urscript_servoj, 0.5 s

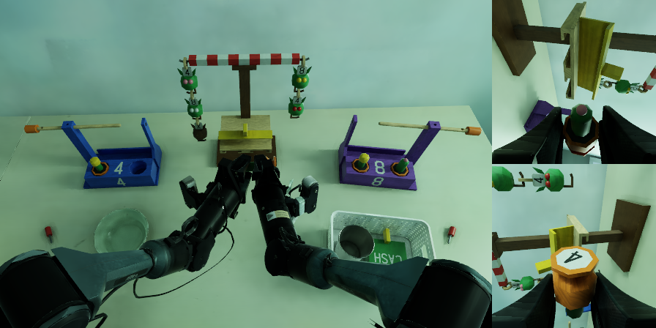R joints 51 108 -51 55 -50 59, 401 -36 182, 97 17 -19, -19 -3 -98, 42. L joints -43 109 -48 -22 -48 -85, 401 1 182, 88 -46 -15, 19 3 98, 45. Camera 16 -12 766, 56 1 -83, 0 -100 -2
servoj([0.8957, 1.8852, -0.8906, 0.9527, -0.8754, 1.0285]) # right
rq_move(148) # right
servoj([-0.7550, 1.8967, -0.8383, -0.3774, -0.8405, -1.4753]) # left
rq_move(141) # left

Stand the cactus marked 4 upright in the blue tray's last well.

rq_move(166) # right
servoj([-0.7525, 1.8969, -0.8384, -0.3735, -0.8365, -1.4764]) # left
rq_move(225) # left
